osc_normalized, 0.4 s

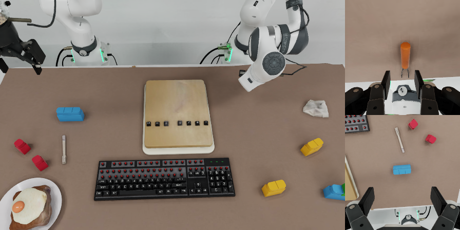R 537 -402 367, -4 -1 -100, -9 -100 1, 87. L 268 368 49, -59 15 -79, -20 -98 -3, 40. Camera 1059 -31 876, -58 4 -81, 4 100 2

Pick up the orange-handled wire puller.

[0.000, 0.000, 0.000, 0.000, 0.000, 0.000, -0.99, 0.006, -0.003, -0.049, -0.002, -0.012, 0.001, 0.10]
